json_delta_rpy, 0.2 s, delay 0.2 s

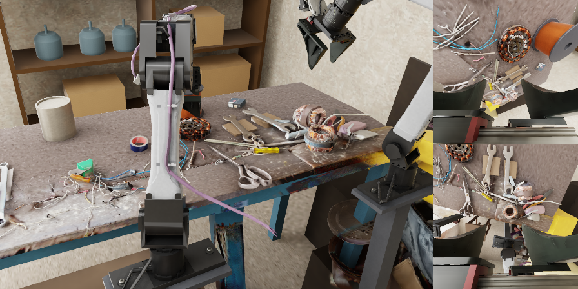R 254 -234 268, 51 12 -85, 22 -98 0, 86. L 425 61 140, 33 -10 -94, 86 -38 34, 87. Camera -524 470 570, 78 -39 -48, -45 -89 0

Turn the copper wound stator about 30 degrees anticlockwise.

{"right": {"grip": 1.00}, "left": {"position": {"x": -0.9, "y": 2.6, "z": 1.9}, "rotation": {"roll": 0.1, "pitch": 0.0, "yaw": -0.3}}}
